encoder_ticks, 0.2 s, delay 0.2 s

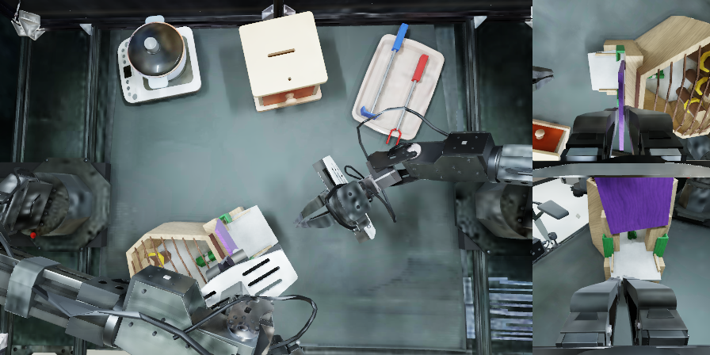R joints -15 2 46 108 42 -136, -31 -39 133, -46 78 -42, 86 51 0, 0. L joints -16 18 -20 7 100 42, -83 71 218, 16 13 -98, -52 86 3, 4. Camera -1 5 702, 9 3 -100, 0 -100 -3
1877,2067,2569,3276,2521,498,0,1861,2255,1820,2124,3189,2529,4

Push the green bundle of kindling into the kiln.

1877,2067,2568,3276,2521,498,0,1853,2271,1821,2124,3171,2517,0
